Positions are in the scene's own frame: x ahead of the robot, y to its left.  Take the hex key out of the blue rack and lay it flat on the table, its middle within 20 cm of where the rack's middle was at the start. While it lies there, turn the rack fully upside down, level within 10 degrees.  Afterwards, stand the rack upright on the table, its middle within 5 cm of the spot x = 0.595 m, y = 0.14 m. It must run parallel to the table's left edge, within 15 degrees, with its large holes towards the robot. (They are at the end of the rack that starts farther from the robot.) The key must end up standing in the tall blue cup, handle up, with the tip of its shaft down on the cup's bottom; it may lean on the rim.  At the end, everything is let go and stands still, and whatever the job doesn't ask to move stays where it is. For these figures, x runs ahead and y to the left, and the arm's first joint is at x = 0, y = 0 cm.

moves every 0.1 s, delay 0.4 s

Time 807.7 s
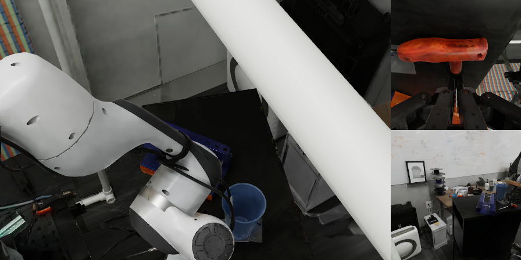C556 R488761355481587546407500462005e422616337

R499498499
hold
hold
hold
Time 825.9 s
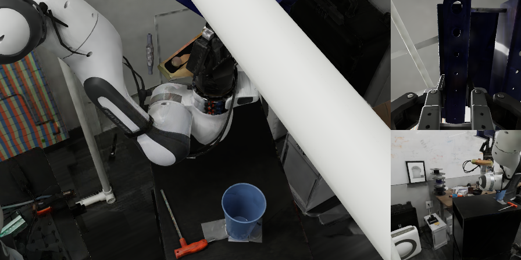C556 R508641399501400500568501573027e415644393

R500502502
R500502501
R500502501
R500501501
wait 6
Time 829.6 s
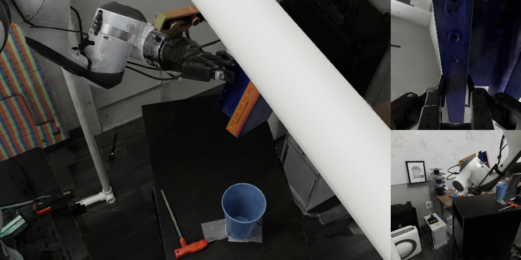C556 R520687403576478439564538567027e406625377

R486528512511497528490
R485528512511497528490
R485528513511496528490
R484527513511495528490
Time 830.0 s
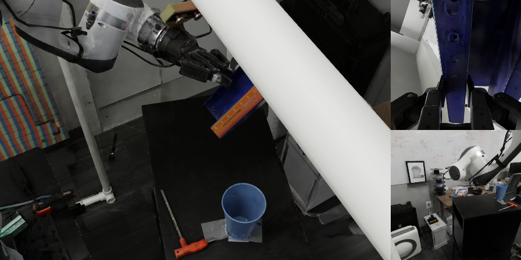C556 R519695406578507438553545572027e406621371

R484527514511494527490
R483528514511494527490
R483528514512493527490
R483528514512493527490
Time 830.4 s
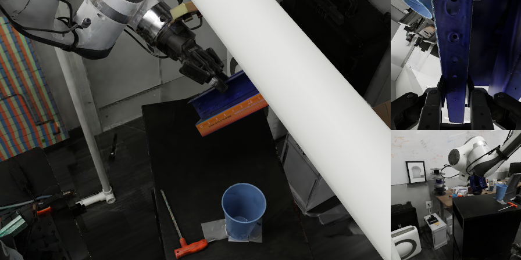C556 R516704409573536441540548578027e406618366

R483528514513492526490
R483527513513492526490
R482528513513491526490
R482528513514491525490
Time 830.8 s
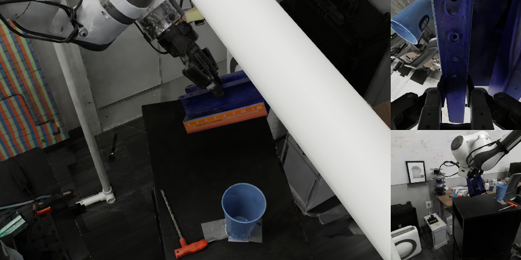C556 R513712413562561450524546586027e407616362

R482528513515491525490
R482528512515491525490
R482530511516490524490
R483532510516490524490
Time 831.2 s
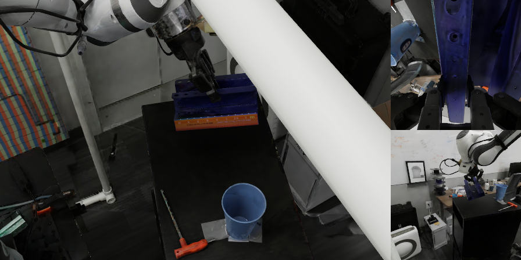C556 R511720416546581463509538592027e409616359

R484533510517490523490
R486537509516491522490
R488537509515492520490
R490530508512494514490
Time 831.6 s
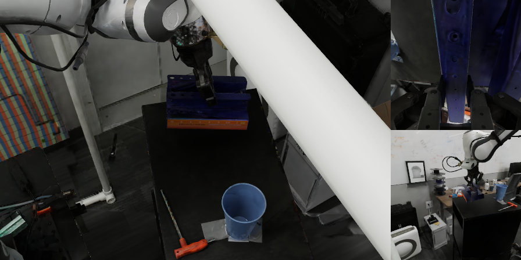C556 R508727419526594479495523597027e412616357

R492527509508495509490
R493523510505497504490
R492520510503498502490
R491518510502498502490
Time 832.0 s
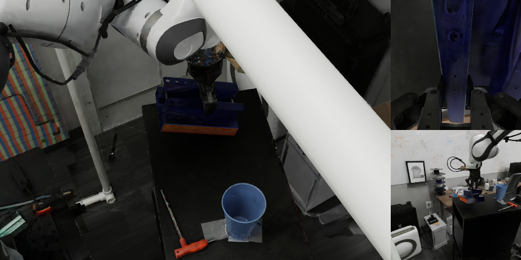C556 R506735419505600495485506599027e417618357

R491518508502499502490
R492515506e509503498
R493516505e510504497
R493517503
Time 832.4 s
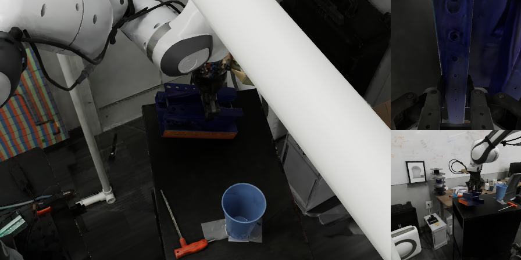C556 R506741420502600499482501598027e420619358

R494518502
R493516502
R493514502
R492511502
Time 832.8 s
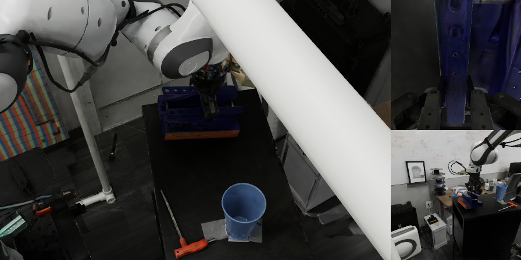C556 R506743421500600500482500598027e421620358

R493510502
R493509502
R493509502
R493508501
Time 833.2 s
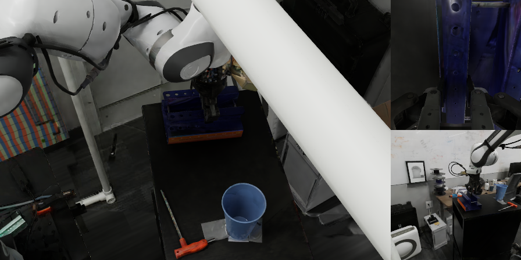C556 R506745421500600501482499598027e423621358

R494507500
R495504498
R496503498
R496503498
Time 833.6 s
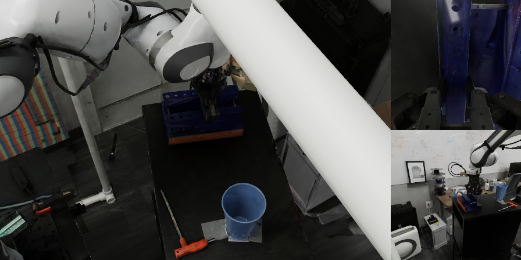C556 R506746422500600501481499598027e423621358

R496503498
R496503498
R496503498
R496503498
R496503498
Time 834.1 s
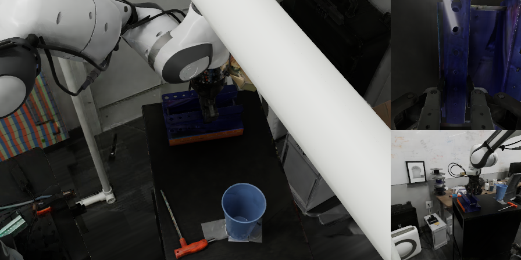C556 R505746422500600501481499598027e423621358

R497503498
R497503498
R497503498
R497502498499499501520
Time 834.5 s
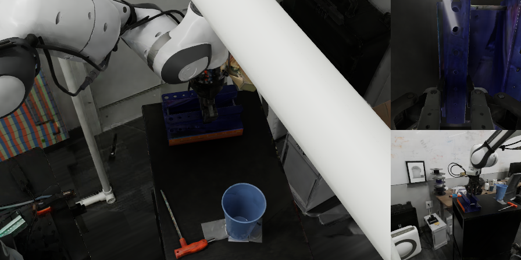C556 R505746422501600501482499598027e423621358

R497500498499499501520
R497499498499499501520
R500495499500499500511
R503480498
R504466497
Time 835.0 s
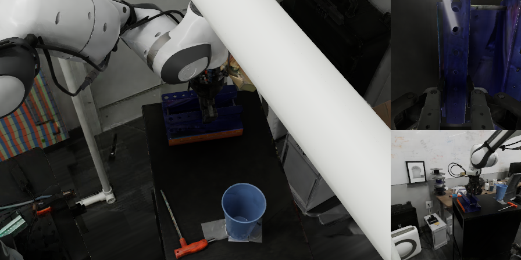C556 R505747422500600501482499598031e423621358

R502449485500503500500
R498437473499506500500
R495438462499513500500
R493444456499519500500
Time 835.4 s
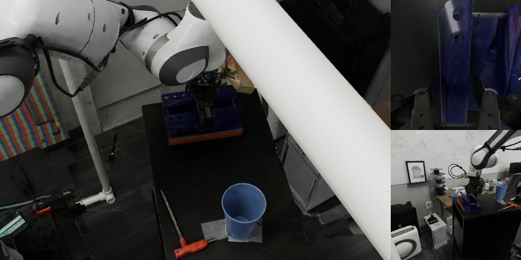C556 R503747421500600501482499598047e422620357

R491454453499523500500
R490462452499525501500
R491473464499517501500
R491476463499517501500
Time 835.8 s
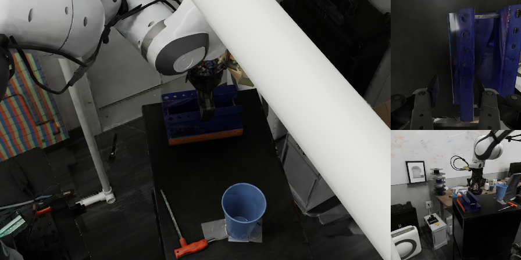C556 R504733416501600501490499600046e416616352

R491476461499519500500
R494479468499515500500
R493479463499517500500
R492478459500519500500
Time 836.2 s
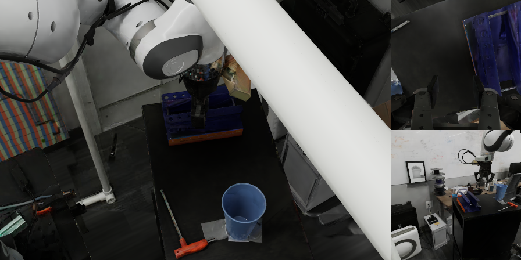C556 R502725404501600501513499599046e408611344

R494481466500515501500
R493482461500517500500
R492483458500519500500
R493485466500515500500
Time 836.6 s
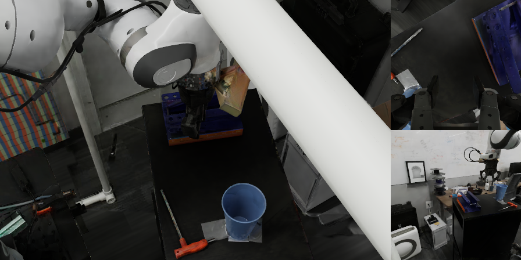C556 R500722395502600499530500595046e403610339

R493487462500517500500
R492488459500520500500
R494489467500515500500e481498491
R494491464500517500495e480499491
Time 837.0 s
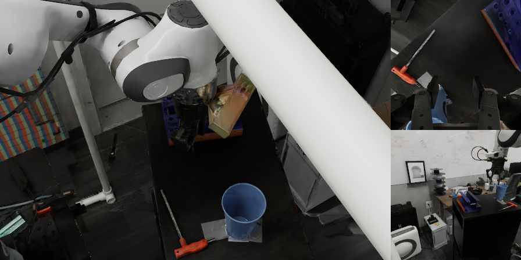C556 R498719384502600499547500588046e398608334

R494494462500519500495
R493499460500523500495
R493503459500525499500
R495508461500525498500
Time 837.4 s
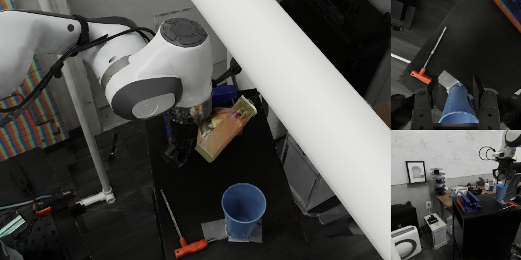C556 R496719374502600498563500578046e393608331

R497512464501525497500
R499519470501522497500
R501521475501518498500
R502521480501513498500
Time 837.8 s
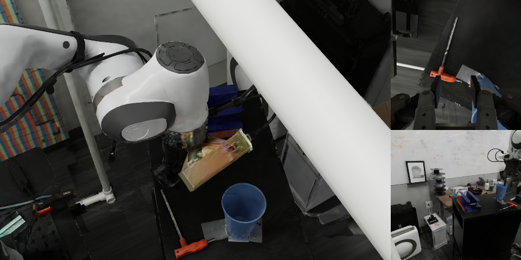C556 R493722362500600497579502561040e389607329

R505517484500510498500
R508514489500506498500
R510511492500503499500
R511509495
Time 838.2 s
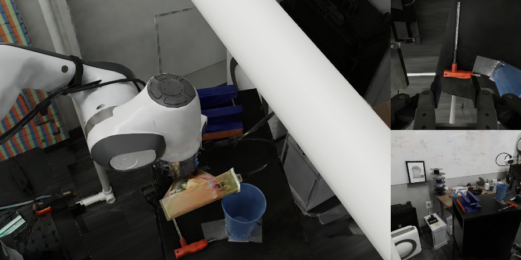C556 R490730353500600497591501542040e388607329

R512507495
R512506495
R512505495
R512504495
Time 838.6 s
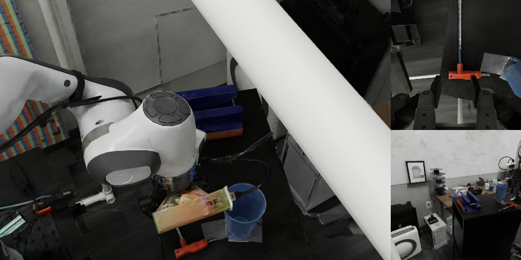C556 R488736350500600496593501536040e390608329

R512504495
R512501496
R512498496
R512496496
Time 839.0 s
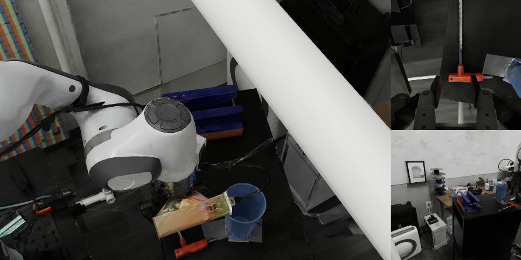C556 R488740350500600496593501536040e392608330

R512494496
R512494496
R511494497
R509495499
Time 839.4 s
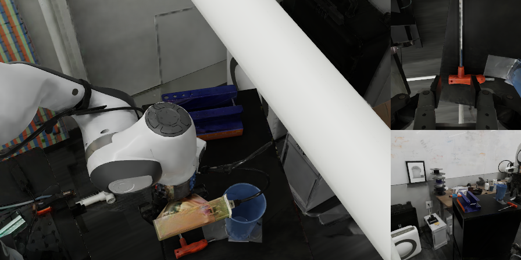C556 R488742350500600496593501536040e394608330

R506496501
R503499502
hold
R499501501
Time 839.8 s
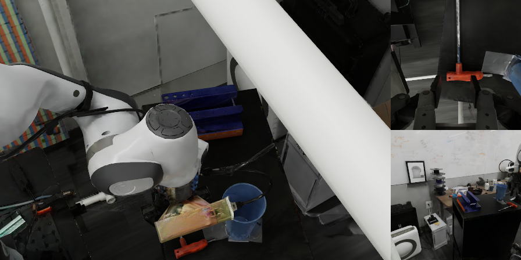C556 R490741349501600496594500535040e394608330

R498501501
R498500500
R498499500
R498499500
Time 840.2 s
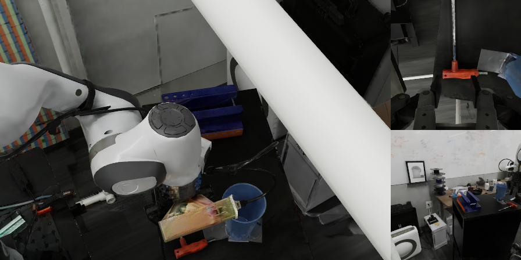C556 R492740349502600497593499536040e394608330

R498499500
hold
hold
hold
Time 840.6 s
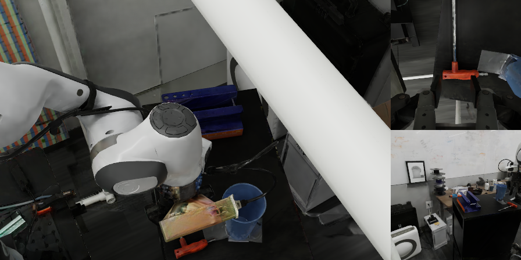C556 R492740349502600496593500536040e395608330

hold
R499505501506500502500
R499511501512500504500
R499516501517501506500
R500519501519501507500
R502520501520501508500
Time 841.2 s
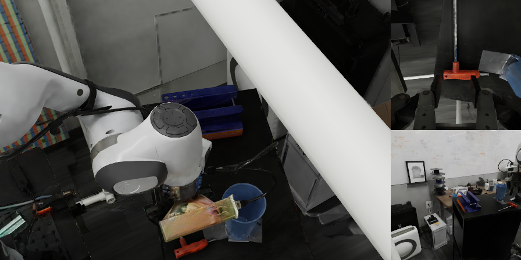C556 R491740349501600497593500536040e395608330

R503519503520500508500
R504519503521500508500
R505519503521500508500
R506521501519500508500
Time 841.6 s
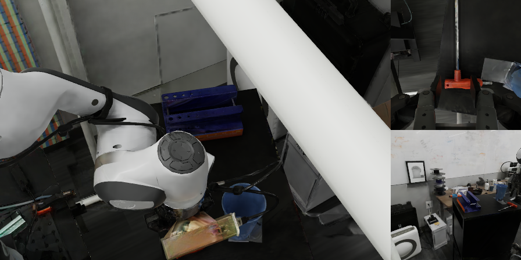C556 R490744349495599513593500536040e398608329

R506523499518500507500
R506526497512501505500
R506526497507501503500
R505523497503501502500
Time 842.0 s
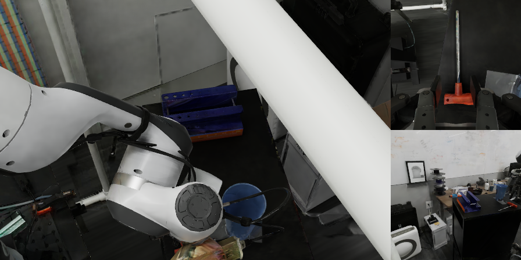C556 R489748350487593535593499536040e406610330

R504519499
R503515499
R503514499
R502514499
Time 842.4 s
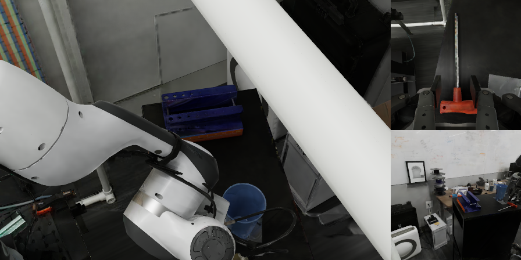C556 R490754350483587546593499536040e416613332

R502514499
R502512499
R503512498
R503511498
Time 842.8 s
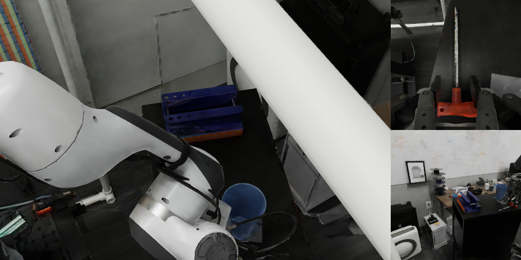C556 R490757350482587546593500537040e420614333

R503510498
R503509498
R503508498
R504507498
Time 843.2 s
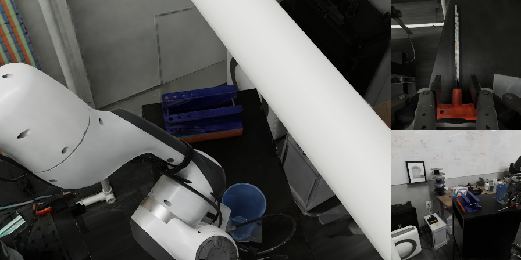C556 R490759350481586547593500537040e421615333

R503506498
R502505498
R501503498
hold
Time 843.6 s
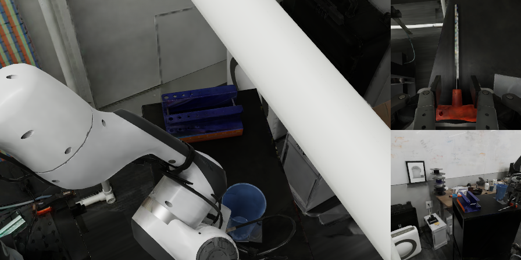C556 R490760351481586547593500537040e422616334

hold
hold
hold
hold
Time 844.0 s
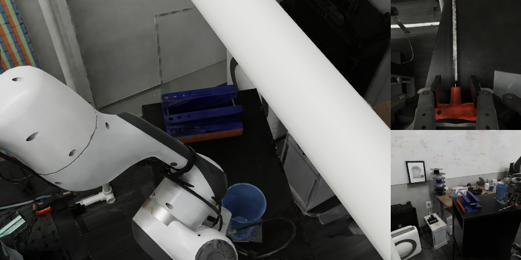C556 R491761350482587547594500535040e423616334

R500499501500500500461
R500499500500500500461
R500499500500500500464
R500499500500500500475
R500499500500500500485
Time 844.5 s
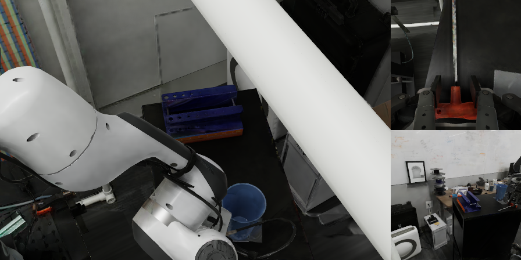C556 R491761350482587547594500535038e423616333

R500499500500500500489
R500499500500500500489
R500499500500500500489
hold
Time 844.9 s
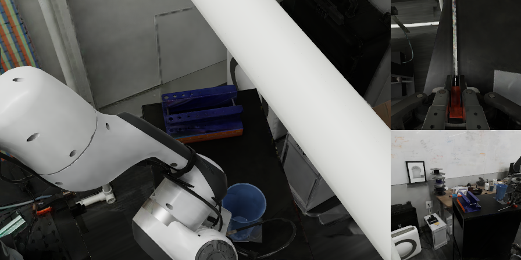C556 R491761350482587547594500535011e423616333

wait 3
R498486500
R496473500
R494452500
R490435501
R489423502
R489417504498501501490
R493418505492501499490
R496421507486502497490
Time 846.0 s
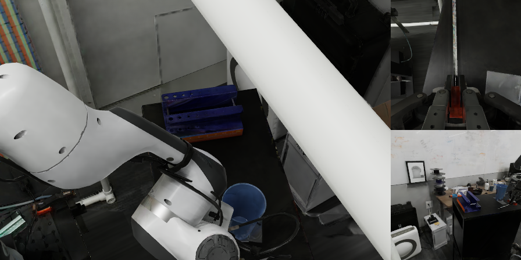C556 R492755350483587546593499536011e418614332

R502428510480502495490
R505434513477502495490
R509442513475502494490
R514447511474503494490
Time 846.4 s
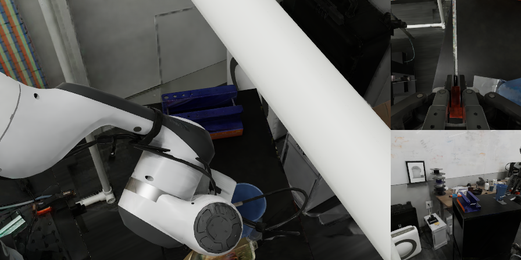C556 R493733351485589544593498536011e402609328

R518453509473503494490
R521457508473504494490
R524461507473504494490
R527465506473504494490
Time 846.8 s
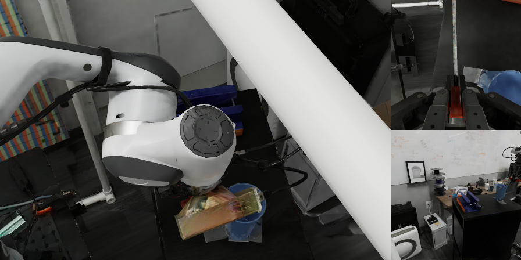C556 R496712355494597523593497536011e388608327

R530470505473504494490
R532475505472504493490
R533481503472504493490
R534485502472505493490
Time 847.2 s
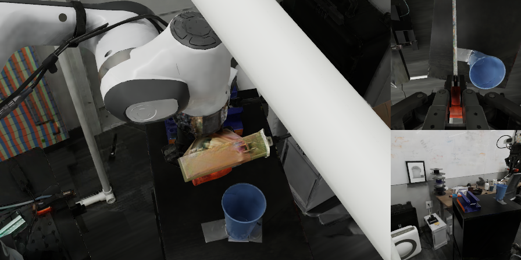C556 R502698358503600498594498535011e386607329

R533489499473505493490
R533492497473505492490
R532498493473505492490
R529502491474504492490
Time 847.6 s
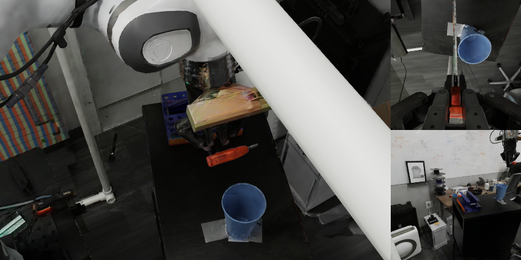C556 R509689359512595471594499534011e391608333

R523504493480504494490
R518506493487503496490
R513506492492503497490
R510504491494503498490
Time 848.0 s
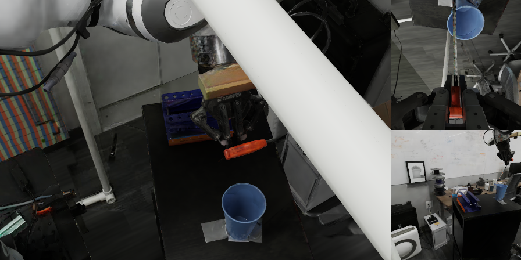C556 R517687358518583448595500532011e400609338

R509504490495503498490
R509505490495503498490
R509506489495502498490
R509507489495502498490
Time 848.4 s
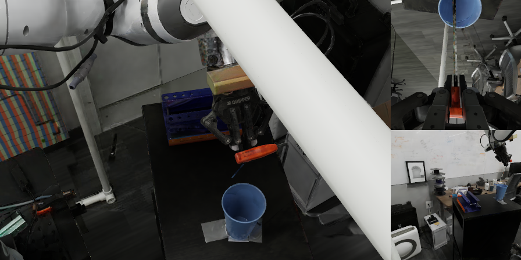C556 R522689356520576438595500531011e406610340

R508506491496502498490
R506505493497502498490
R505504495497502498490
R505503496498501498490
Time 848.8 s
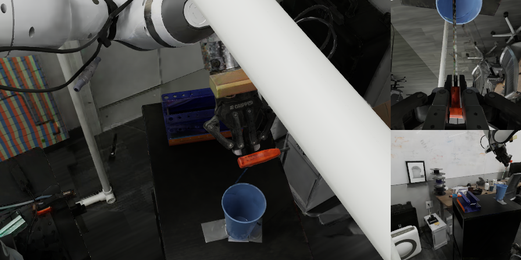C556 R523690354520574436595501531011e407611341

R505503497498501498490
R505503497498501498490
R504503497
R503503499
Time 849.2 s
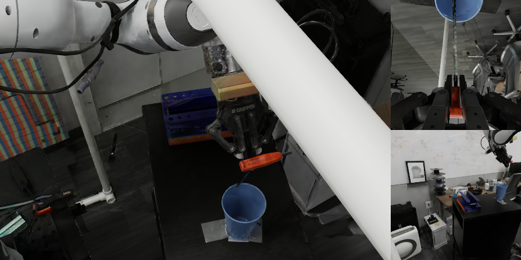C556 R523691353520573435595501530011e408611341

R502502500
hold
R501499502
R500498502
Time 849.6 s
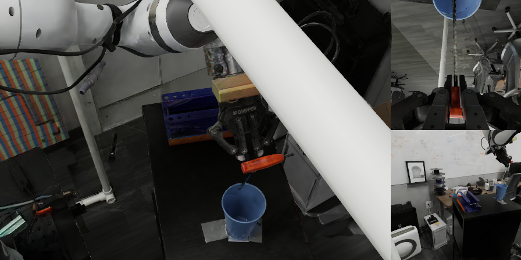C556 R524691352520572434596500529011e409611341

R500498502
R500498501
hold
hold
hold
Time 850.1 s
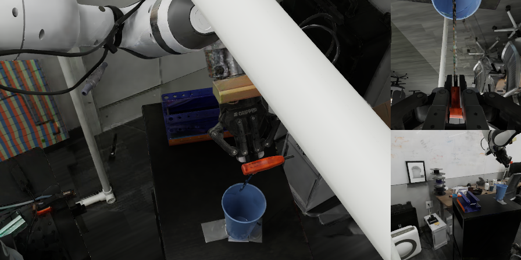C556 R525692351520572433596500529011e409611341

hold
R500515500499500500490
R500529500
R499544500498500499490
R499553499497501498490
R498549498497501498490
R498548498
